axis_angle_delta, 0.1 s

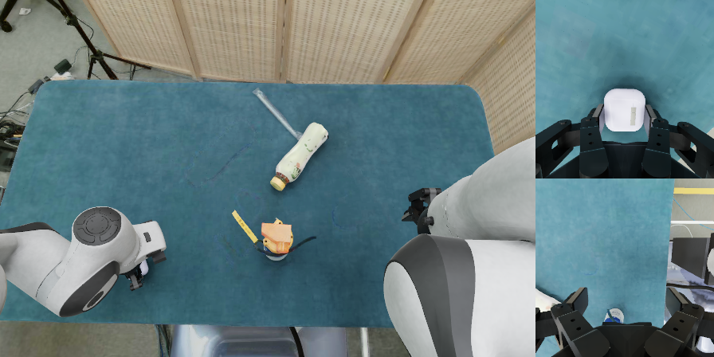R 329 -256 317, 1 -2 -100, -100 -1 -1, 85. L 311 313 25, -10 18 -98, -89 -46 0, 42. Camera 228 -19 855, 37 1 -93, 3 -100 0

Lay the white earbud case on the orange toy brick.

left position: 0.0 -0.1 0.5; gripper: 0.2
